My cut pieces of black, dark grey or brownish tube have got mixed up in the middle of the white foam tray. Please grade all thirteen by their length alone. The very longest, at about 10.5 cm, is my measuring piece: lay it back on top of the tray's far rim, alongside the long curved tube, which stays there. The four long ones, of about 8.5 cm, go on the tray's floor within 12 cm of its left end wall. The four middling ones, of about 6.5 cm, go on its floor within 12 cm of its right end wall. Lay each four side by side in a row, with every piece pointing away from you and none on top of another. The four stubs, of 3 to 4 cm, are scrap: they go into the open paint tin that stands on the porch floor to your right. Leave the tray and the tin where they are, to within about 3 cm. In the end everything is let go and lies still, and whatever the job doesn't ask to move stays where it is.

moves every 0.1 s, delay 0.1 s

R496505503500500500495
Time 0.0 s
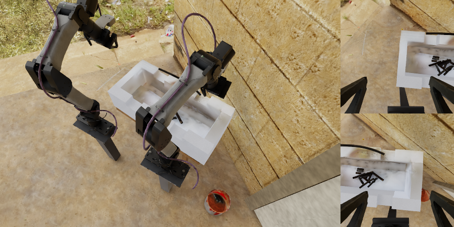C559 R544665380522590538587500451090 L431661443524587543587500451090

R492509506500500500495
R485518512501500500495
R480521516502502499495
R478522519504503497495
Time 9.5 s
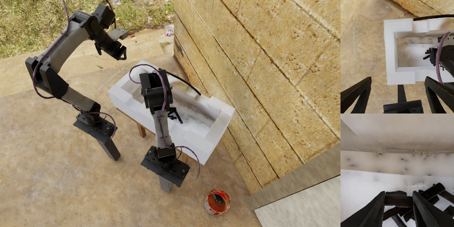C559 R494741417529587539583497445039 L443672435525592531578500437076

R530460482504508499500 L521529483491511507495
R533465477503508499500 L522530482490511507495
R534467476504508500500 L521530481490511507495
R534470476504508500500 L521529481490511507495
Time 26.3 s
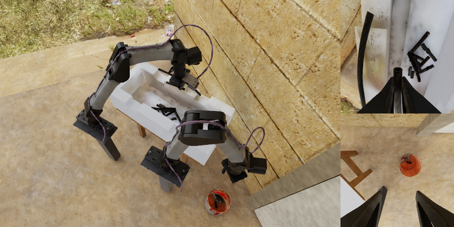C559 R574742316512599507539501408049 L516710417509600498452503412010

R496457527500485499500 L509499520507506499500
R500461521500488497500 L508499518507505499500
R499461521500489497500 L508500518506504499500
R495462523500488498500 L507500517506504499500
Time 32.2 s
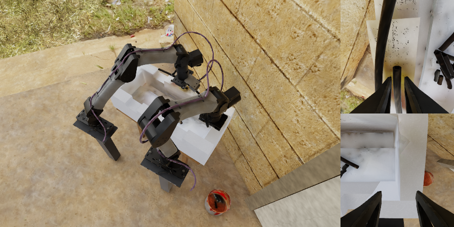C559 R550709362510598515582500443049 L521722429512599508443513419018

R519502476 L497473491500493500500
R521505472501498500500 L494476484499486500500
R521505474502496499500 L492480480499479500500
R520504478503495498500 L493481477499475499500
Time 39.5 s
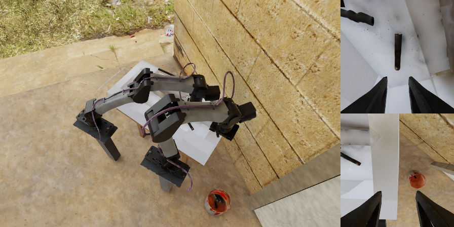C559 R560710353511598518585500447049 L530735385496599488587510549030

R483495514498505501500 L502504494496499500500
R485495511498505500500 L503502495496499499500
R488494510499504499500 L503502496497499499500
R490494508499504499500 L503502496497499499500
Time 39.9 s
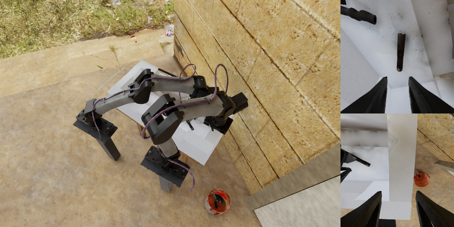C559 R554710359509598515584501446049 L530736384494599486586512549030

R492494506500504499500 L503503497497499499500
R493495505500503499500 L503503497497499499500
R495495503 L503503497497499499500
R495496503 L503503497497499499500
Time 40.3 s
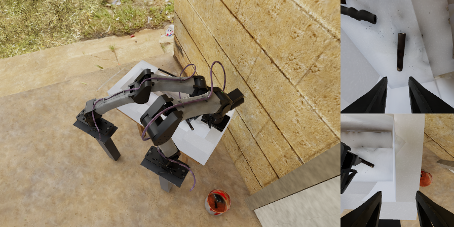C559 R552710362509598515583501445049 L530736384494599486586512549030

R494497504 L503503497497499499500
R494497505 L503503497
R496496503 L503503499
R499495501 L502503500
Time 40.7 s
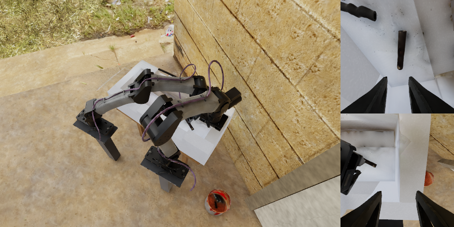C559 R550710363508599514583501445049 L530736383495599484586513550030

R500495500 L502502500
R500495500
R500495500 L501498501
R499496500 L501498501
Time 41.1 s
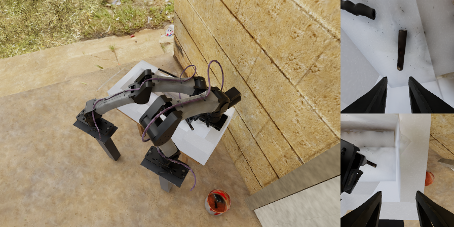C559 R550710363509599514583501444049 L530737383495598483586513550030

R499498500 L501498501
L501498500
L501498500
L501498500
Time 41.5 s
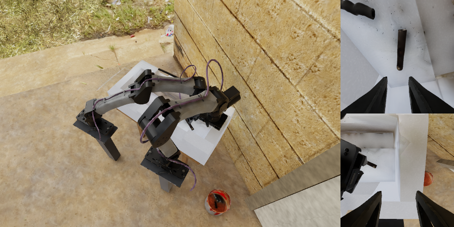C559 R550709363510598515582500443049 L530737383495598483586513550030

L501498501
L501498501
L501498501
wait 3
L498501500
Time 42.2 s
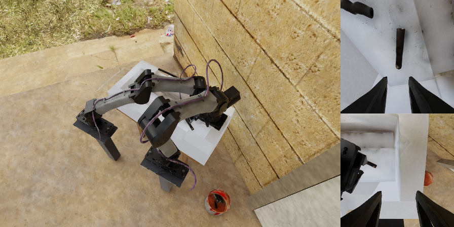C559 R550709363510598514582500443049 L531736383496598483586512550030

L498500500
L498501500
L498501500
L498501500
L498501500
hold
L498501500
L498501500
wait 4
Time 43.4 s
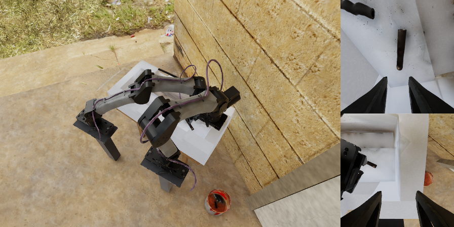C559 R550709363510598514582500443049 L530737383495598483586513550030

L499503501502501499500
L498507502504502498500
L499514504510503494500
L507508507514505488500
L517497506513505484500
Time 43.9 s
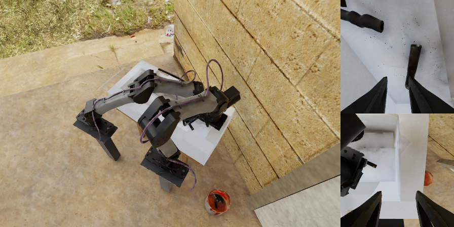C559 R550709363510598514582500443049 L523746383487598486585518549030

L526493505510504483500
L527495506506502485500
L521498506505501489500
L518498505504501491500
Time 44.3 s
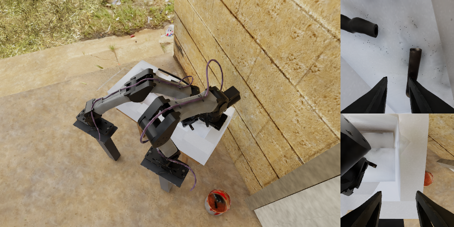C559 R550709363510598514582500443049 L524748383493600493587509548030

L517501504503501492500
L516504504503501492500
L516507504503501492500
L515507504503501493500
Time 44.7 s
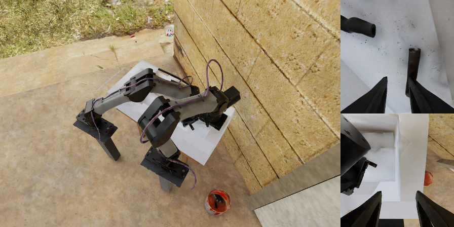C559 R550709363510598514582500443049 L524748384494600494588508548030

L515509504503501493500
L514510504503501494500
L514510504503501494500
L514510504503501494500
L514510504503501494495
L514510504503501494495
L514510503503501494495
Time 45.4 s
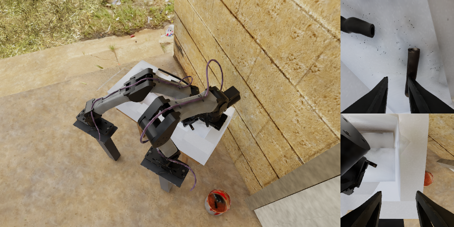C559 R550709363510598514582500443049 L525748384495600494588507548027

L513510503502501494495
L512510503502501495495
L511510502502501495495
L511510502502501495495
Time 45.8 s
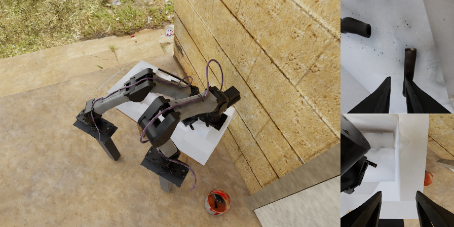C559 R550709363510598514582500443049 L526749384496600495588505548020

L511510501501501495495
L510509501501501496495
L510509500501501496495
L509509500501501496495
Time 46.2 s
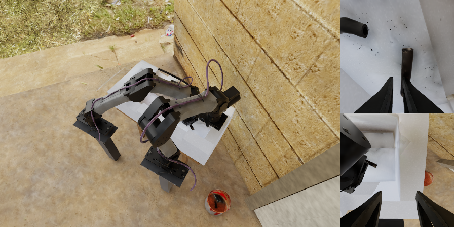C559 R550709363510598514582500443049 L526749385498600496588504548012

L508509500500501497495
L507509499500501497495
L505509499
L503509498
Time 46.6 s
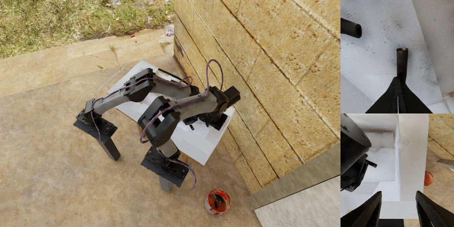C559 R550709363510598514582500443049 L528749385500600498588501548000

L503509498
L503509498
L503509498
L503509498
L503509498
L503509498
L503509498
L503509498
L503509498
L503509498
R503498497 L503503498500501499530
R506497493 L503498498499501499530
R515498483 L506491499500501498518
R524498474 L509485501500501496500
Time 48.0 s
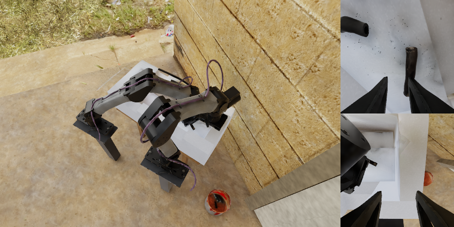C559 R550709362510599514582500443049 L526748384497600496588504547030

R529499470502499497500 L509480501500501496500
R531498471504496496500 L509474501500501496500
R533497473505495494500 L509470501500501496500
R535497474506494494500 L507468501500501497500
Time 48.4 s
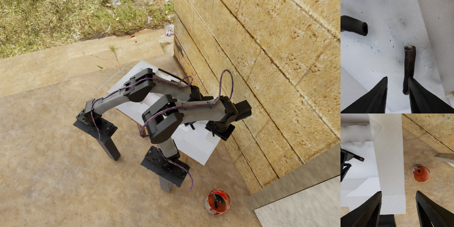C559 R557712350508599513580501440049 L527747384498600496588503547030

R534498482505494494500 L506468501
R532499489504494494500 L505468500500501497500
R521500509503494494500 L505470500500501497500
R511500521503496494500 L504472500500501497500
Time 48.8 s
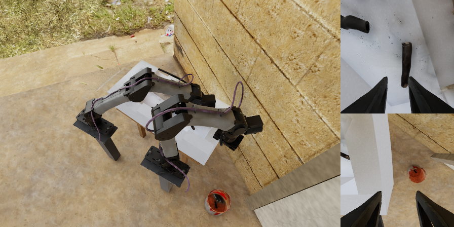C559 R564714343508598515581503441049 L527744384498600496588504547030

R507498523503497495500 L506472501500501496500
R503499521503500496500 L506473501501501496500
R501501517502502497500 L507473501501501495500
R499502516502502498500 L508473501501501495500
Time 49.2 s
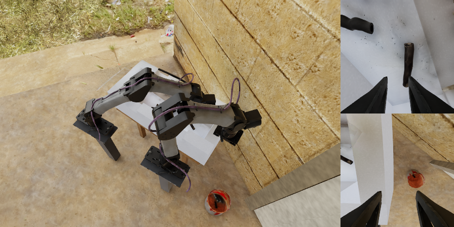C559 R565715349510598517584501445049 L527744384496600496588505547030

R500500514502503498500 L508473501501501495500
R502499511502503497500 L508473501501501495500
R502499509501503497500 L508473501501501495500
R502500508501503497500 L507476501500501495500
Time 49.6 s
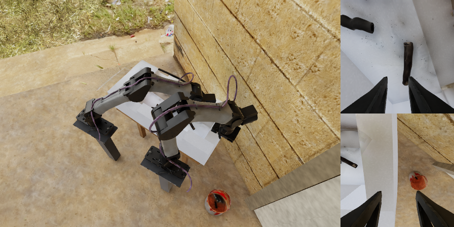C559 R563716353510598518584502446049 L527742384497600496588504547030

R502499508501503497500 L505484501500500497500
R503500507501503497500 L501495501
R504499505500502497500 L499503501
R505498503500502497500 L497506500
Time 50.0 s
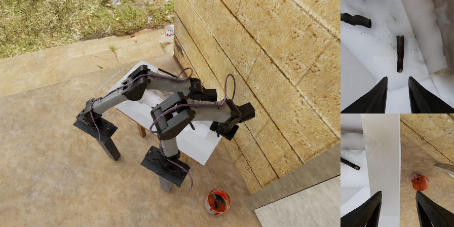C559 R562717356510598518584502445049 L529735384502600497588500547030

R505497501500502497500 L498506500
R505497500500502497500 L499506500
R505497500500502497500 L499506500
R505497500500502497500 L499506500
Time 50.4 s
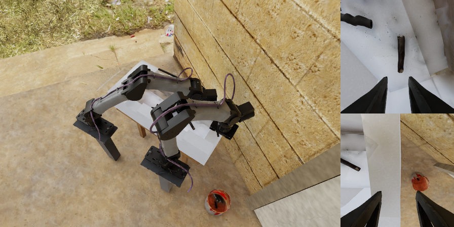C559 R562717356510598518583502445049 L529735384502600497588500547030

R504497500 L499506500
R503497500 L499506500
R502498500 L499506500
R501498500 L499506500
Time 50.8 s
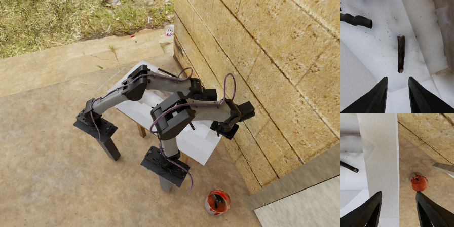C559 R563717356512598518582500443049 L529735384502600497588500547030

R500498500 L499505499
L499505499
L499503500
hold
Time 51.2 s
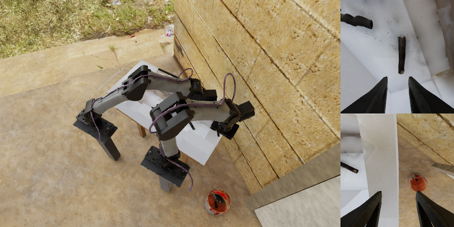C559 R564717356513598518582499443049 L529736384501600496588501547030

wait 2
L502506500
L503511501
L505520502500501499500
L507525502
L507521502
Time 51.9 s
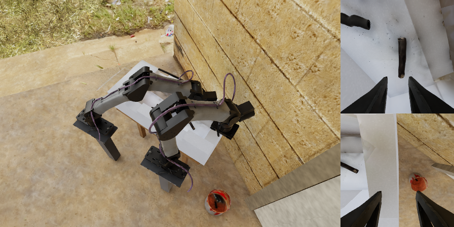C559 R564717356513598518582499443049 L529740384500600496588502547030

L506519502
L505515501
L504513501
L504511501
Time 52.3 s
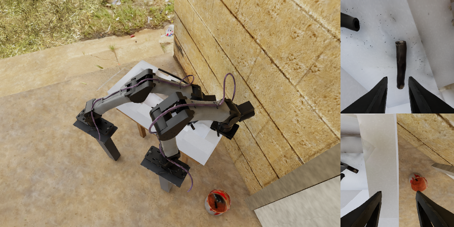C559 R564717356513598518582499443049 L530747384500600496588502547030

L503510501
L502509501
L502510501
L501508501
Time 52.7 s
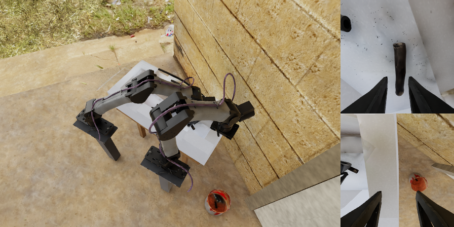C559 R564717356513598518582499443049 L530750384501600496588501547030

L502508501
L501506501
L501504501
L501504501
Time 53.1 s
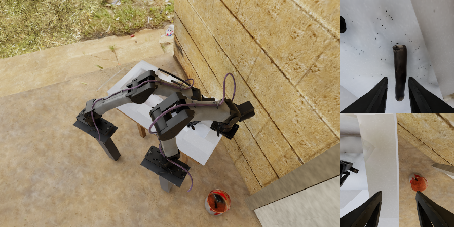C559 R564717356513598518582499443049 L530751384501600496588501547030

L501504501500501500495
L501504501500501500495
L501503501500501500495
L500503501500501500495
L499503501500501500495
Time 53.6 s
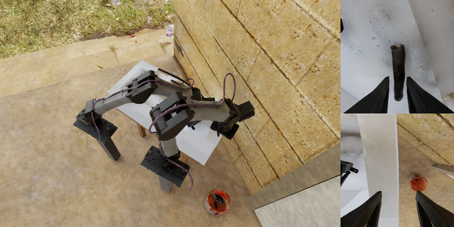C559 R564717356513598518582499443049 L531751385502600497589500546024

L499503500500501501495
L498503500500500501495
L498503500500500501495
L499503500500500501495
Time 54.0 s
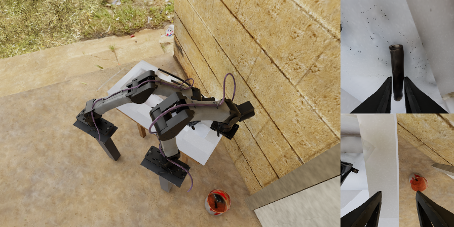C559 R564717356513598518582499443049 L531751385502600497589500546017

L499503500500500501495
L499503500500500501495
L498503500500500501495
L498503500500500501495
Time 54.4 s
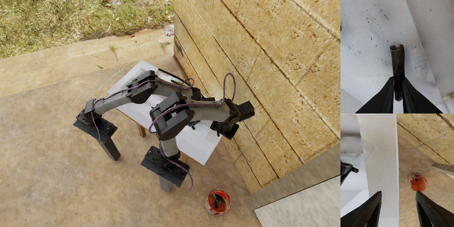C559 R564717356513598518582499443049 L531751385502600497589500546011

L498503500500500501495
L498503500500500501495
L498503500500500501508
L498503500
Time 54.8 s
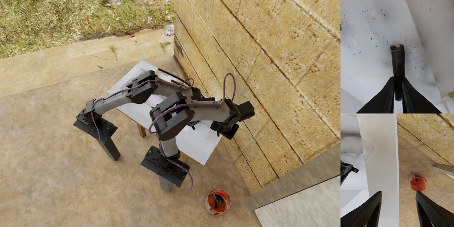C559 R564717356513598518582499443049 L531751385502600497589500546010

L498503500
L498503500
L498503500
L498503500
L498503500
L498503500
R502498495 L498496500
R504496490 L498490500
R506494485 L498475500
R509492481 L497460501
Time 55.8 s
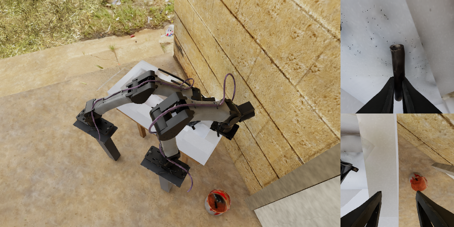C559 R564717355512598517582500443049 L531751385501600497589500546011

R509491485 L499455501
R510489487502498498500 L494448506500504500500
R511489488502497498500 L487441510500508500500
R511489490502498498500 L487441511501508499500
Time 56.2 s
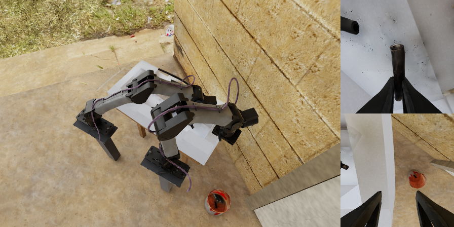C559 R565716349512598517582500442049 L528747385496600496590505544011

R511489489502498498500 L483440516501510498500
R510490489502498499500 L476445519501513499500
R507489488 L467456523501515501500
R504488491 L464464527501516501500
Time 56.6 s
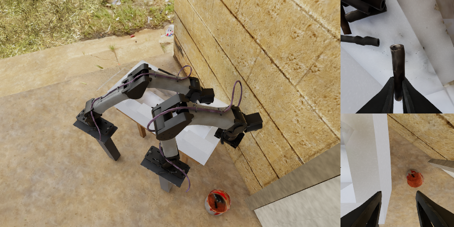C559 R567714345512598517582500442049 L522738389492600496593509535011

R495489503 L464468528502517501500
R488487513500498500500 L467470528502518499500
R484486520 L470471527503519498500
R481488523 L472472527503519497500
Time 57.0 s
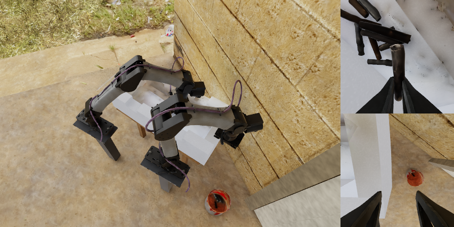C559 R565712346511598518583500445049 L508736397483598495596517520011

R481492519499503501500 L473473529504519497500
R481496516498504502500 L473475530504519497500
R483497515497505502500 L472476531504519497500
R485497513497505502500 L472476531504519497500
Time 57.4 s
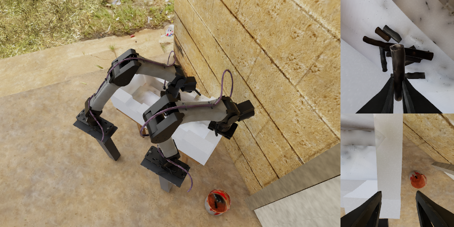C559 R558710354511598518585501447049 L495735404478597497597522504011

R487497511497505501500 L472477531504519497500
R489497510498505501500 L473477531504520497500
R490497509498505500500 L472478531505520498500
R491497508499504499500 L472479531505520498500
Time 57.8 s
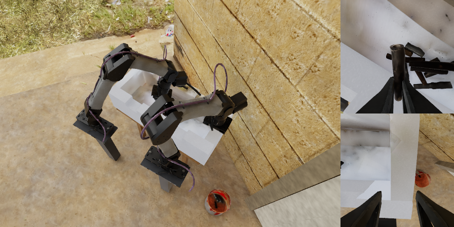C559 R554709359509598516585501447049 L484734412474596499596526487011

R493497506499504499500 L471479532505520498500
R494498505499504499500 L471480532505519498500
R497499503499504499500 L471480533506519498500
R498500502499503499500 L471481533506520499500
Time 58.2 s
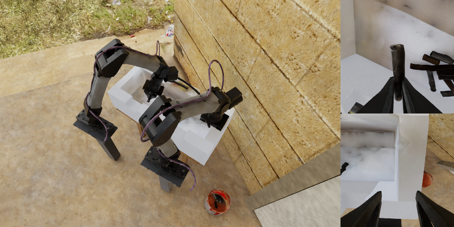C559 R551709363509598516584501446049 L471733419470595502591529472011

R500500500499503499500 L471482533506520499500
R500500499500503499500 L471483534506520499500
L473486533506519499500
L477488530507517498500
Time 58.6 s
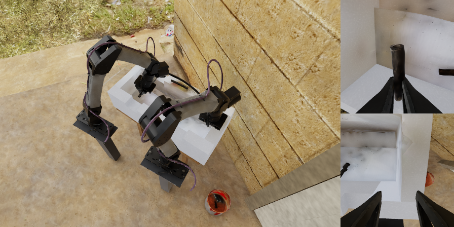C559 R549710363508599515584501445049 L459733427467594505584532457011

R502498499 L484489526507514498500
R502498499 L492493522508510497500
R502498499 L498496519508507496500
R502499499 L500497517508505495500
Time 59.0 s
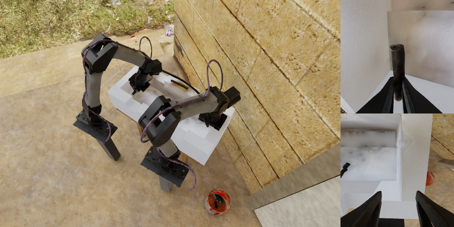C559 R549709363508599515583501444049 L452735431466594509578534447011

L501497515507504495500
L502496515507503496500
L503494513507502496500
L503495511507501497500
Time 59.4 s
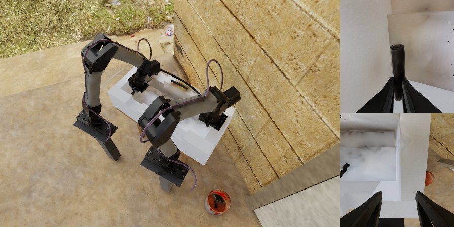C559 R549709363509599515583501444049 L451738433467594511576533444011

L502497510506500497500
L502499509506500497500
L502498509506500498500
L502496508505500498500
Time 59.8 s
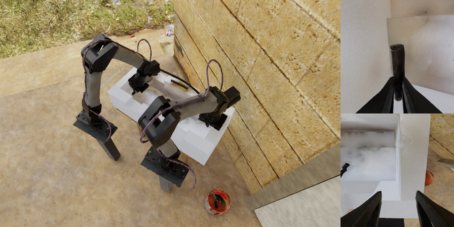C559 R550709363509599515583501444049 L451739434468594512576533444011

L503493508505500498500
L503492508505500498500
L503491508505500498500
L503491508505500498500
L503492507505500498500
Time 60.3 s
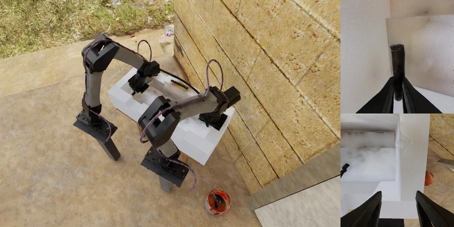C559 R550709363509598515583501444049 L451740434468594513576533444011

L503492506504499498500
L502492505503499498500
L502493503502499498500
L502495502
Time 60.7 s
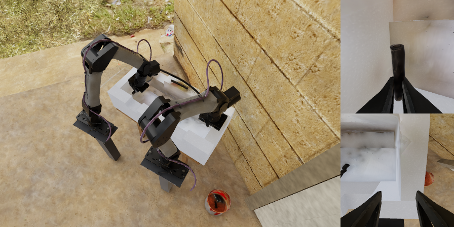C559 R550709363509598515583501444049 L451739435469594515576534445011

L501498501
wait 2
L499505499
L497510498
L496519497
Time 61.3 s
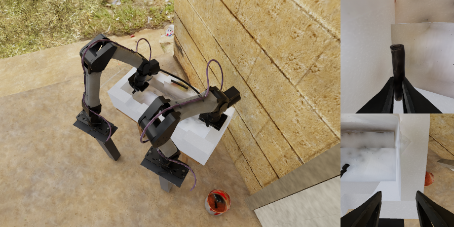C559 R550709363509598515583501444049 L452738436470594516577534446011

L494527496
L493529497
L493529499
L494524500
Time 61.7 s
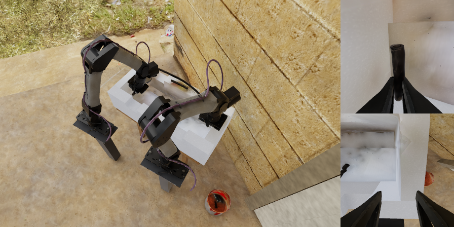C559 R550709363509598515583501444049 L450743435470594517577534446011

L496519500
L497514499
L496512497
L495511496498502502500
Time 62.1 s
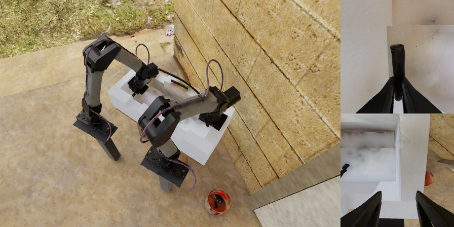C559 R550709363509598515583501444049 L450746437472594518579533448011

L494511495498502502500
L494511494497501503514
L495509495497501503507
L496508496498501502500
